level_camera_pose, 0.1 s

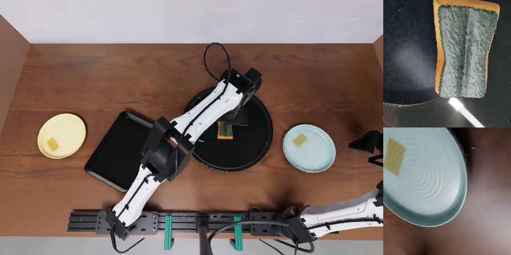R 532 658 150, -37 92 16, 83 40 -40, 90. L 108 707 273, -2 100 -3, 100 2 -2, 90. Camera 797, -1 94 34, 100 1 0
R633665287463592516583540460090 L527677318498600497600502498090

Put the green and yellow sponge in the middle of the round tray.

R633664288463592516583540460091 L527674319499600499600501498091
